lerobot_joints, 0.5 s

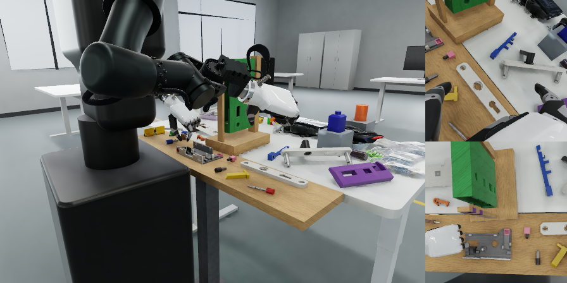R joints -28 -21 75 124 -114 -13 -35, 326 -274 187, 53 47 -70, 80 -55 24, 105, tips -1 73 202, -3 198 213, -13 120 143, -34 125 145, -52 130 146. L joints -31 39 -14 -96 148 1 -10, 254 106 46, -4 -11 -99, 26 -96 9, 30, tips 11 110 206, 12 160 211, 20 120 144, 41 126 145, 59 131 145. Camera -231 -769 348, 55 78 -30, 81 -58 -1
{"right_j1.pos": -28.0, "right_j2.pos": -21.2, "right_j3.pos": 74.7, "right_j4.pos": 124.3, "right_j5.pos": -113.7, "right_j6.pos": -13.0, "right_j7.pos": -35.0, "right_grip.pos": 100, "right_thumb_x.pos": -0.8, "right_thumb_y.pos": 72.7, "right_thumb_z.pos": 201.5, "right_index_x.pos": -3.5, "right_index_y.pos": 198.1, "right_index_z.pos": 212.7, "right_middle_x.pos": -12.7, "right_middle_y.pos": 120.2, "right_middle_z.pos": 143.3, "right_ring_x.pos": -33.8, "right_ring_y.pos": 124.7, "right_ring_z.pos": 144.7, "right_little_x.pos": -51.8, "right_little_y.pos": 130.4, "right_little_z.pos": 146.1, "left_j1.pos": -31.1, "left_j2.pos": 38.7, "left_j3.pos": -13.6, "left_j4.pos": -95.8, "left_j5.pos": 147.9, "left_j6.pos": 0.6, "left_j7.pos": -10.0, "left_grip.pos": 28, "left_thumb_x.pos": 10.6, "left_thumb_y.pos": 110.1, "left_thumb_z.pos": 206.3, "left_index_x.pos": 12.2, "left_index_y.pos": 160.3, "left_index_z.pos": 211.0, "left_middle_x.pos": 20.2, "left_middle_y.pos": 119.7, "left_middle_z.pos": 144.0, "left_ring_x.pos": 40.6, "left_ring_y.pos": 125.6, "left_ring_z.pos": 145.0, "left_little_x.pos": 58.5, "left_little_y.pos": 130.8, "left_little_z.pos": 145.5}

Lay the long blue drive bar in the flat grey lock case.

{"right_j1.pos": -28.0, "right_j2.pos": -21.2, "right_j3.pos": 74.7, "right_j4.pos": 124.3, "right_j5.pos": -113.7, "right_j6.pos": -13.0, "right_j7.pos": -35.0, "right_grip.pos": 100, "right_thumb_x.pos": -0.8, "right_thumb_y.pos": 72.7, "right_thumb_z.pos": 201.5, "right_index_x.pos": -3.5, "right_index_y.pos": 198.1, "right_index_z.pos": 212.7, "right_middle_x.pos": -12.7, "right_middle_y.pos": 120.2, "right_middle_z.pos": 143.3, "right_ring_x.pos": -33.8, "right_ring_y.pos": 124.7, "right_ring_z.pos": 144.7, "right_little_x.pos": -51.8, "right_little_y.pos": 130.4, "right_little_z.pos": 146.1, "left_j1.pos": -41.2, "left_j2.pos": 36.7, "left_j3.pos": -1.3, "left_j4.pos": -97.2, "left_j5.pos": 147.4, "left_j6.pos": -0.4, "left_j7.pos": -6.1, "left_grip.pos": 25, "left_thumb_x.pos": 10.6, "left_thumb_y.pos": 110.1, "left_thumb_z.pos": 206.3, "left_index_x.pos": 12.2, "left_index_y.pos": 160.4, "left_index_z.pos": 211.0, "left_middle_x.pos": 20.2, "left_middle_y.pos": 119.7, "left_middle_z.pos": 144.0, "left_ring_x.pos": 40.6, "left_ring_y.pos": 125.6, "left_ring_z.pos": 145.0, "left_little_x.pos": 58.5, "left_little_y.pos": 130.8, "left_little_z.pos": 145.5}
